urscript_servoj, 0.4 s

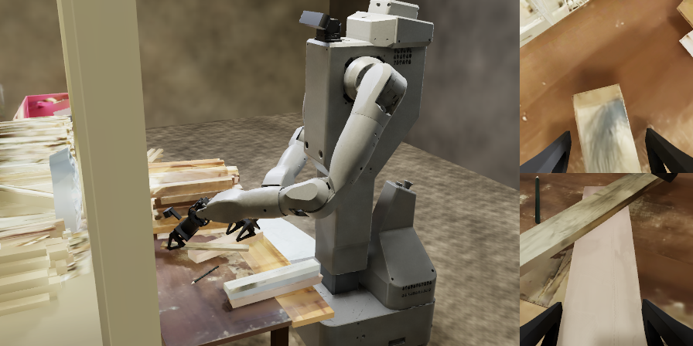R joints 11 -35 42 104 -31 -11 -24, 425 -81 42, 80 30 -52, 35 -94 1, 62. L joints 37 17 -67 -68 50 34 -11, 656 -79 49, 51 -39 -76, -61 -80 0, 60. Camera 946 1710 979, -31 -89 -34, -94 33 0
servoj([0.1841, -0.6112, 0.7334, 1.8161, -0.5362, -0.1989, -0.4195]) # right
rq_move(81) # right
servoj([0.6530, 0.3008, -1.1698, -1.1869, 0.8814, 0.5902, -0.1836]) # left
rq_move(84) # left

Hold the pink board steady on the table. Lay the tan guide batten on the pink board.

servoj([0.1978, -0.6085, 0.7152, 1.8298, -0.5238, -0.2145, -0.4051]) # right
rq_move(24) # right
servoj([0.6525, 0.3293, -1.1342, -1.2850, 0.9082, 0.6622, -0.2311]) # left
rq_move(80) # left
